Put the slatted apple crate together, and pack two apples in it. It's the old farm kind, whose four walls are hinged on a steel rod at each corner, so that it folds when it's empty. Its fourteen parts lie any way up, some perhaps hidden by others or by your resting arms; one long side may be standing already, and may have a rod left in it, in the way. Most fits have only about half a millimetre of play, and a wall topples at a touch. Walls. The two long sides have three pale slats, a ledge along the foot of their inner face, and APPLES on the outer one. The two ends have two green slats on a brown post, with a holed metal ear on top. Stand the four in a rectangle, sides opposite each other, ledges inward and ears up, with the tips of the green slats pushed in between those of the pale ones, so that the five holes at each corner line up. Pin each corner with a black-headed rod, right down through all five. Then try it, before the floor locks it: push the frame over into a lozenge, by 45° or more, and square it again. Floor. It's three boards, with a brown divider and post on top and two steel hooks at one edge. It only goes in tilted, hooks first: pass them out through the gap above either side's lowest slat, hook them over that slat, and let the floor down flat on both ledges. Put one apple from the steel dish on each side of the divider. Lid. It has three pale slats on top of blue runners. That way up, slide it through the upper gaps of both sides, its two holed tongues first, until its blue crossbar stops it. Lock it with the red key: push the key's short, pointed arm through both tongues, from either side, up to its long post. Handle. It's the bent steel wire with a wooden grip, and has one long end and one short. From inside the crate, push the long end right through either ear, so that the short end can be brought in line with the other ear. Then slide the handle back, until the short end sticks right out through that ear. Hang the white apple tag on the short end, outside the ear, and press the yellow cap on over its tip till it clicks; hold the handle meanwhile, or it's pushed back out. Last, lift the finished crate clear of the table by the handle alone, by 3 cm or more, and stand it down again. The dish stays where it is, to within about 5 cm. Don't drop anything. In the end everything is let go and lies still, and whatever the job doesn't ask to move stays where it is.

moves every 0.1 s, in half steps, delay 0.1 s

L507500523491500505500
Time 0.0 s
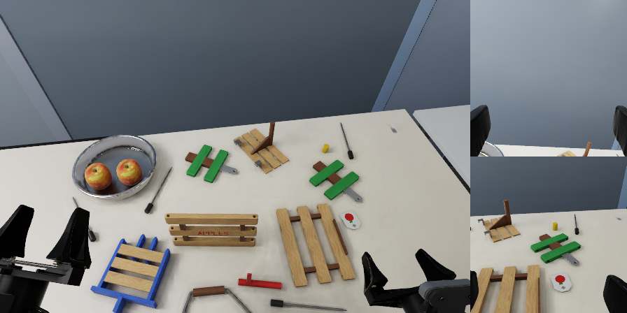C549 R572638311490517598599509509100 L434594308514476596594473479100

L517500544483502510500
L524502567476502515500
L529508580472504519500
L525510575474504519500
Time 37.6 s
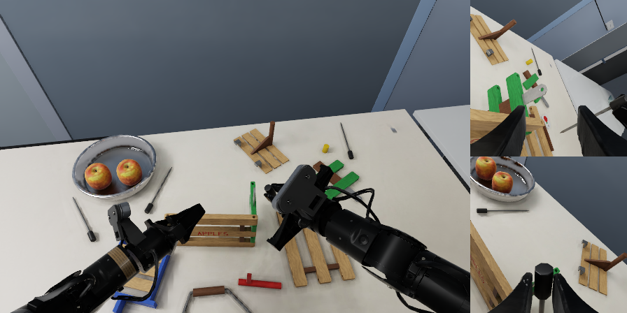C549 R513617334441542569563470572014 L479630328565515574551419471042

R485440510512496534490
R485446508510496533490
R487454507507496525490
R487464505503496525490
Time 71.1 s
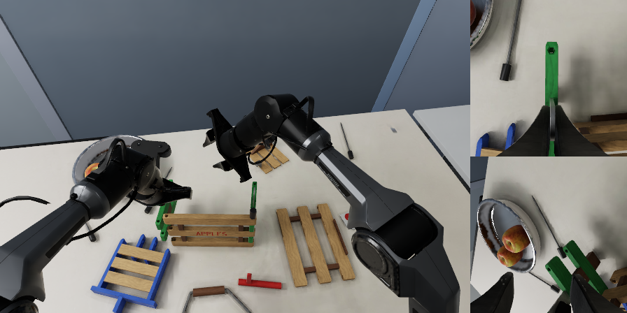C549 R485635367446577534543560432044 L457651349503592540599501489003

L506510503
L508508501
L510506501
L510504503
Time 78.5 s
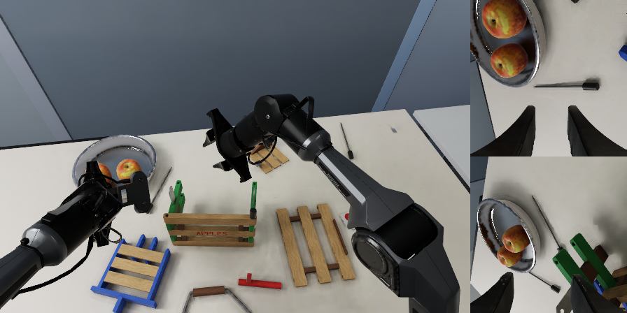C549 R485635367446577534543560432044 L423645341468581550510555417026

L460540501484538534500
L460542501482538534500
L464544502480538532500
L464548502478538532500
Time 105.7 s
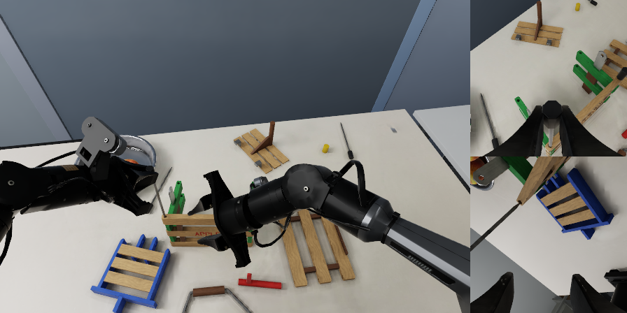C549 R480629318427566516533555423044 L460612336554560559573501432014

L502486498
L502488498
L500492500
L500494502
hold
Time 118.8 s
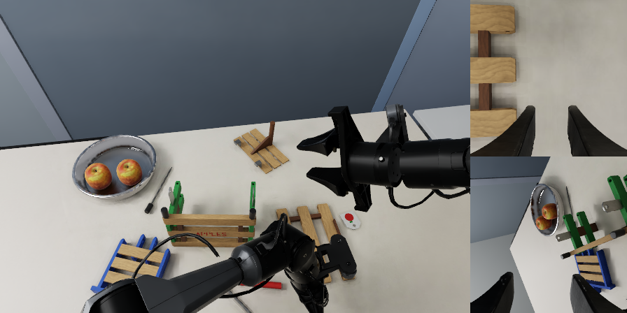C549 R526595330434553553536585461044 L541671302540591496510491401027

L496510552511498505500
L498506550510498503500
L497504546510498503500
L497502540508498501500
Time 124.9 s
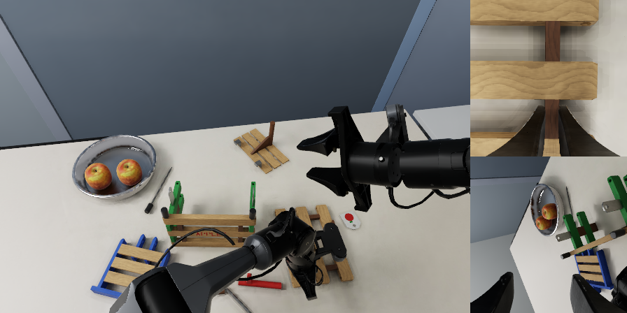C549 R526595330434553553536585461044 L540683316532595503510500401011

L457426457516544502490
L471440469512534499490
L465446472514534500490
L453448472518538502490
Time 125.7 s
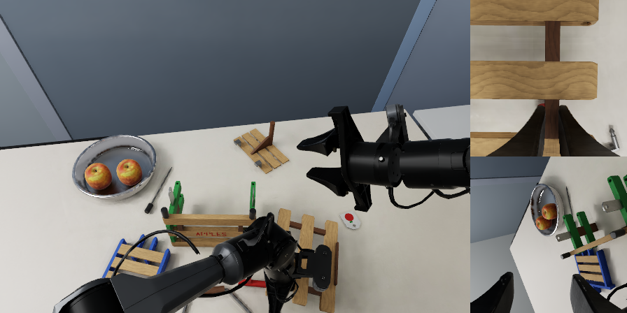C549 R526595330434553553536585461044 L524670305526597501473509404011

R487506494515486496500 L433452486527546509490
R477512489523476493500 L430454492527546509490
R469514486527470491500 L430456496527544509490
R464514482531464490500 L428460500529544511490
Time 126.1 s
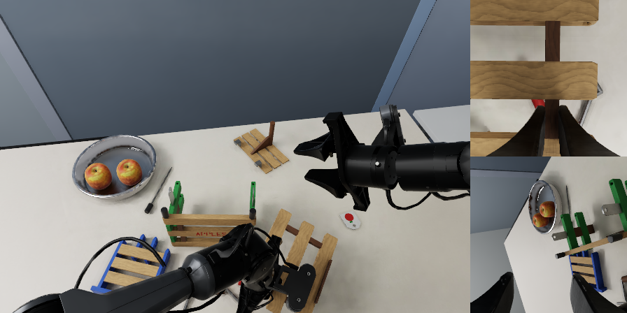C549 R524597330432552551543585470044 L512664302519598506449516415011

R462514480533462490500 L429462504529542511490
R464516480533462490500 L429464508531542514490
R466516480534462488500 L430464512531542514490
R466516480534462488495 L432464516533540514490
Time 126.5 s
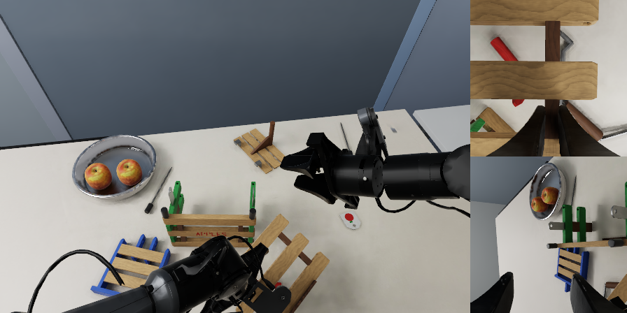C549 R519601328425550543554584498044 L497660300511598516427519434011

R466520480532462488495 L433464520533540514490
R468524482530462487495 L433464524533538514490
R468528482530462487500 L434464527533538514490
R470530482529460489500 L436464529534536516490
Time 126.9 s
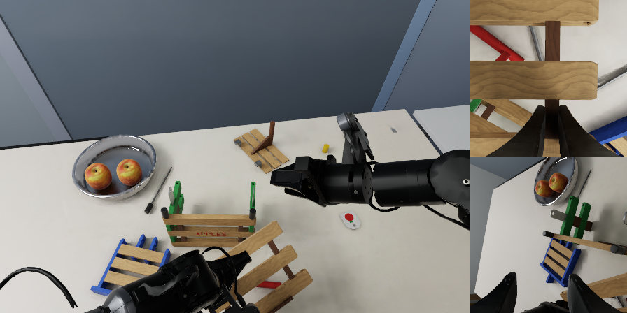C549 R515604325421549536558578521038 L486656302506596526414518453011

R470530482529460489500 L438464531534536516490
R470532482527460489500 L440462533534536518490
R470532478527460489500 L442462534536536518490
R471534476527460491500 L446460534536534518490
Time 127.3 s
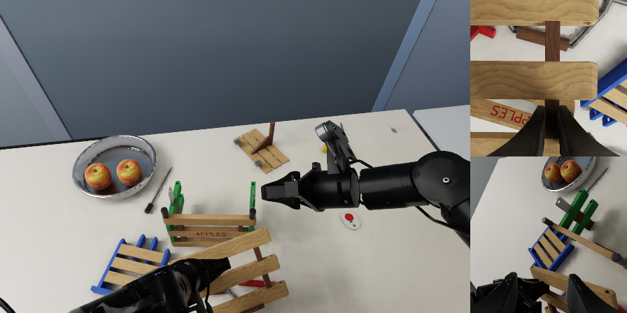C549 R511608324418550527557568546038 L474652305502592540404513474011

R471534474527460491500 L449458536536534516490
R471536474525458491500 L453454537538532517490
R473536475525458491500 L457452537538532517490
R475540473525458493500 L464450536540532517490
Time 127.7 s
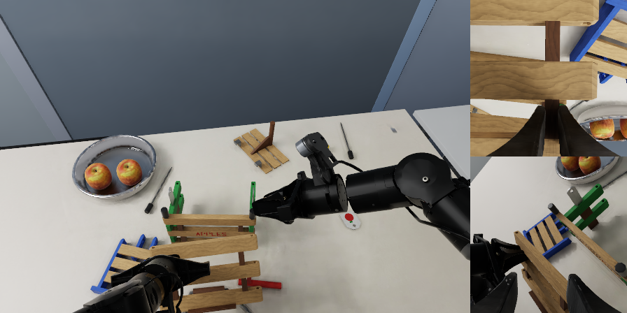C549 R507613321417553516548555568038 L465647309500583556400505493011

R475542471525456495500 L468446537541532515490
R481528476514470498500 L483458526529522507490
R481526476512472497500 L491458525530522505490
R483526476512472497500 L495458524528520503490
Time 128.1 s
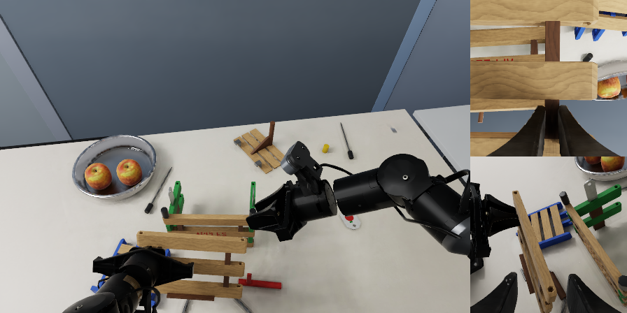C549 R504619319417555507535543583038 L459642314502572569400495508011

R483530476514470498500 L495456522530520503490
R485528476510474499500 L498464516520514500490
R486524478506480499500 L503476510512508497490
R486522480504482500500 L505484507506504497490
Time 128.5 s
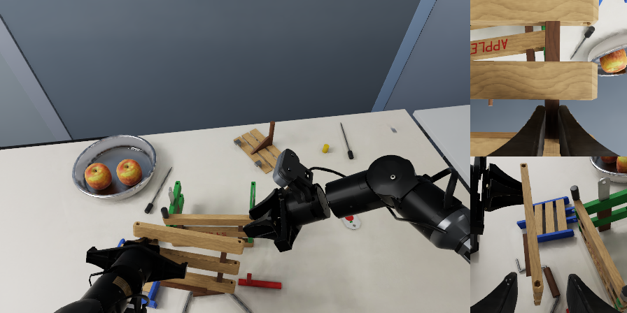C549 R502623318418557501525534591038 L458637317506564576402491516011

R488520481504484500500 L506486503504504496490
R488520481504484500500 L504486502504502496490
R488518481504484500500 L504488502504502496490
R490514483502488500500 L504490502
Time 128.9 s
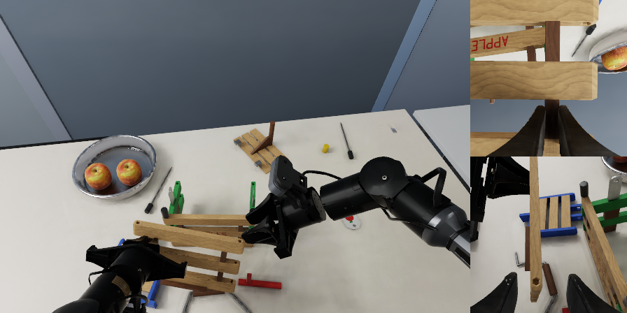C549 R501626317419558496516529594038 L458637317508563577402491517011

R492510485498492502500 L502492502
R493506487 L500496502
R493504487
R493502487
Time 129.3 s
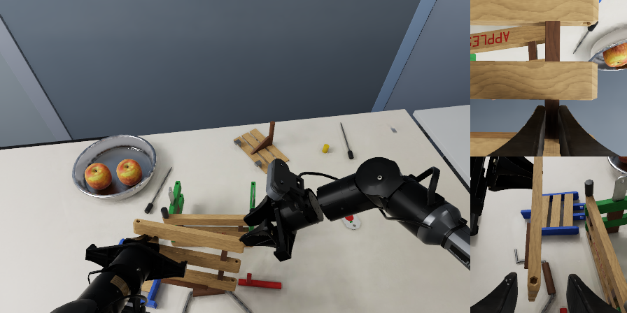C549 R501627316419558495514528595038 L458636317508562578402492517011

R496502485
R495502487
R497502492
R498500496
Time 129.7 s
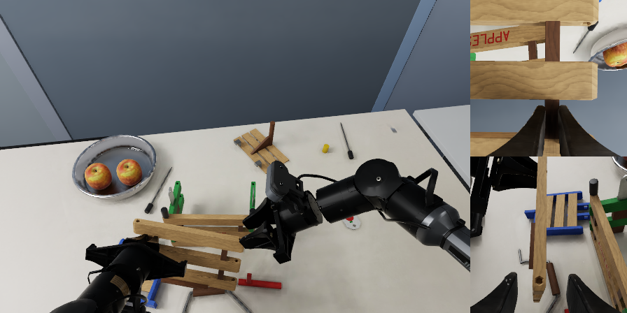C549 R500627315418557493513530594038 L458636317508562578402492517011

hold
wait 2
R486510498
R476518495
R474522499500500502500
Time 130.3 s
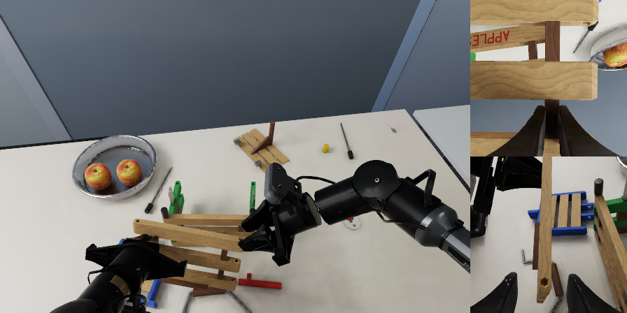C549 R499628313418557491512531594038 L458636317508562578402492517011

R477520505
R479516510
R481514508
R485510508
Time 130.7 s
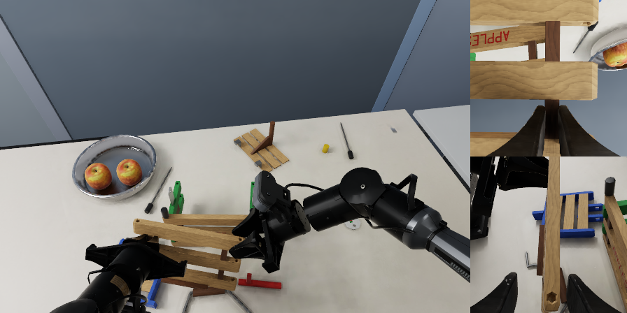C549 R495631312418556490510532594038 L458636317508562578402492517011

R487510509
R487510511
R487510509
R487510509
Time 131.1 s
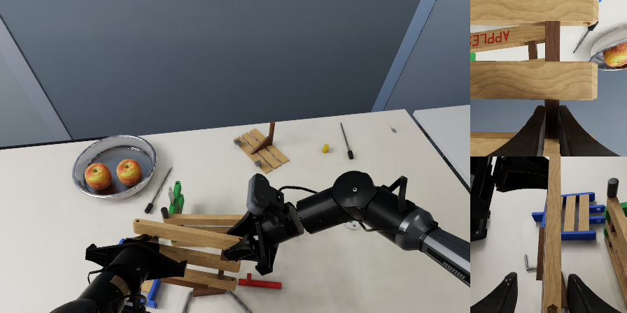C549 R493633312418556490510532594038 L458636317508562578402492517011

R493506509
R497504510
R499502510
R499502510
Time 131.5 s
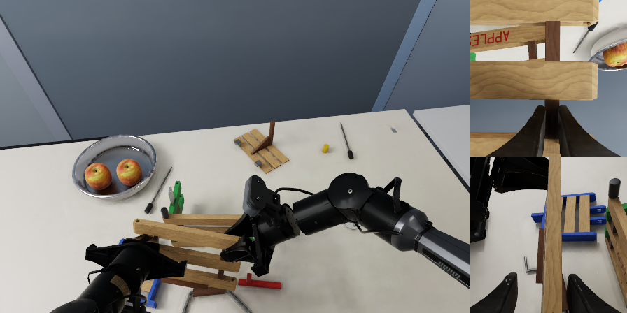C549 R492633312418556490510532594038 L458636317508562578402492517011

R499502510
R499502510
R499500508
R500500504
hold
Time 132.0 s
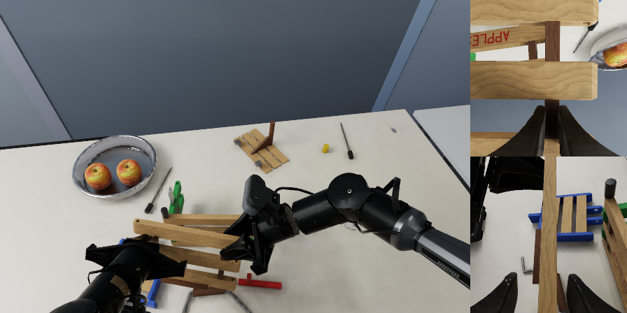C549 R492634313418557491512531594038 L458636317508562578402492517011

hold
hold
R500500500498500500463
R500500500498500500463
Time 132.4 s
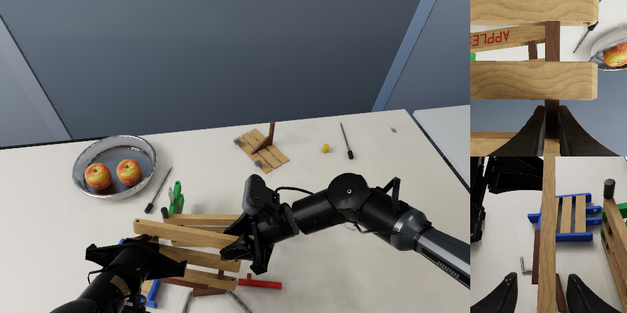C549 R492634313418557492512531594030 L458636317508562578402492517011

R500500500500500500478
R500498500500500500489
R500498500500500500489
R500498500500500500489
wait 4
L502500500500500500514
L502500500500500500512
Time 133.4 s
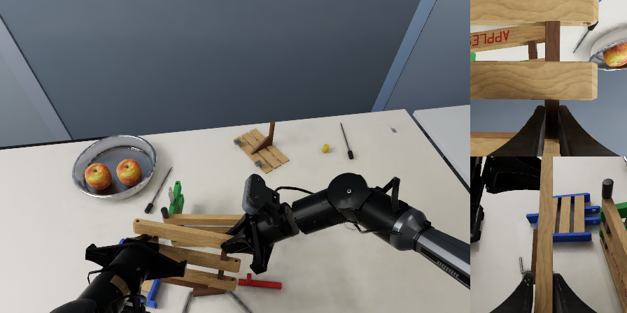C549 R492634313418557492512531594012 L458636317509562578402492517013

L500500500500500500510
hold
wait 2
L498488484
L496478469
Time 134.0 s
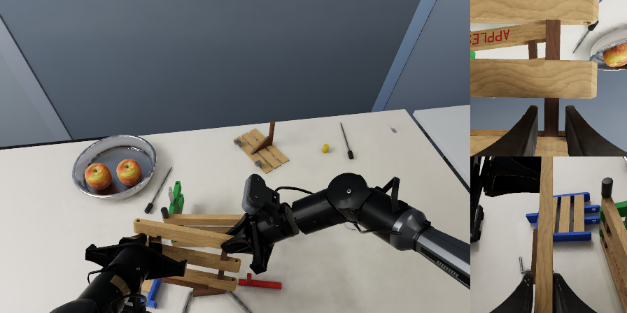C549 R492634313418557492513531594012 L458635317509562578402493517023

L491468457
L487468452
L488484466496496504500
L488496481496496504500
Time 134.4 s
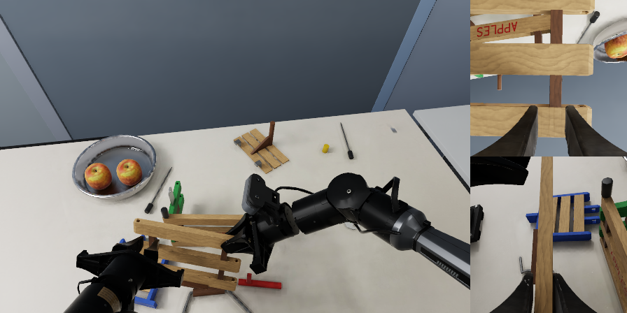C549 R492634313418557492513531594012 L458629311510560579402493518023

L491504491
L495506495
L495506495
L496506496
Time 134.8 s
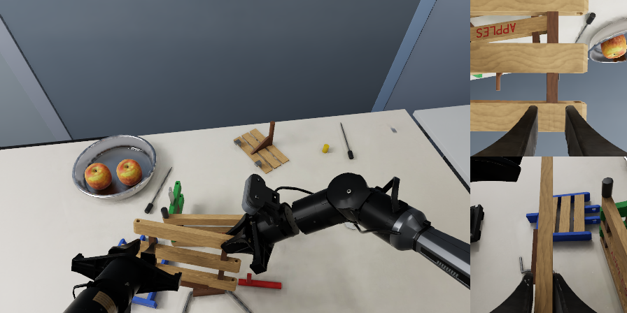C549 R492634313418557492512531594012 L458629310510561579402492518023

L496504498
L496502498
hold
hold
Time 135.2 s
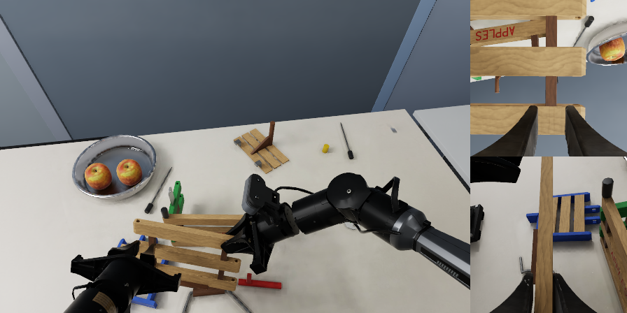C549 R492634313418557492512531594012 L457629310509562578402492517023

hold
hold
R488476519506502503490
R476454535511504505490
R463426558517506510490
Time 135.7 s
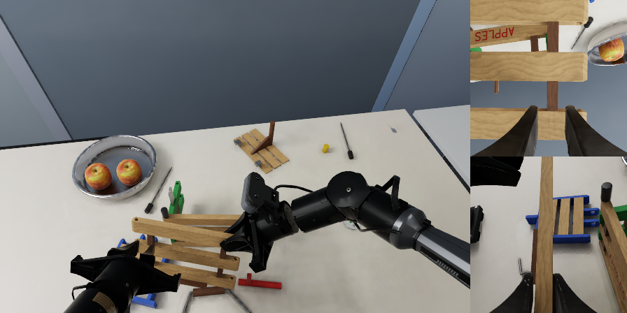C549 R490632315418556493511529595012 L457629310509562578402492517023

R457410572519510512490
R461410578520512514490
R465414576520512514490
R472418585521514512490
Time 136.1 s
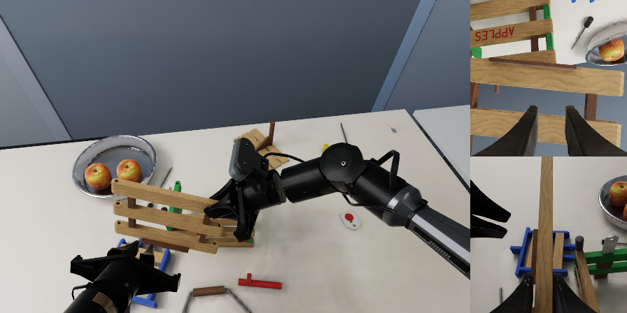C549 R483615326413549502511517598012 L457629310509562578402492517023

R479418594523516513490
R492436600521516510490
R502454603519516508490
R512468606519516506490
